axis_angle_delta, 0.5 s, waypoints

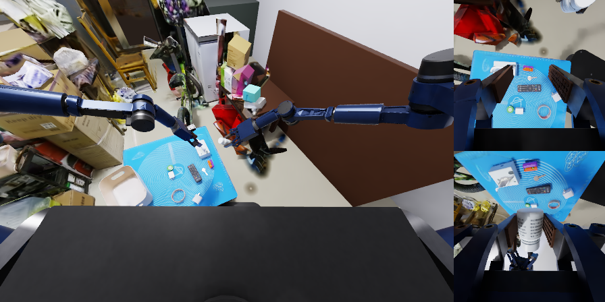R 478 3 327, -3 74 -68, -96 -20 -18, 35. L 477 151 339, 21 -37 -90, -87 -50 0, 54. Base. Camera 22 1 947, 54 0 -84, 0 -100 1

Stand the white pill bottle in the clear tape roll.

right position: 0.0 0.0 0.0; rotation: -0.58 0.29 -0.76 0.1; gripper: 3.0
left position: -2.0 -9.0 6.1; rotation: -0.47 -0.48 -0.74 15.2; gripper: 5.6
base: 0.0 0.0 -0.1
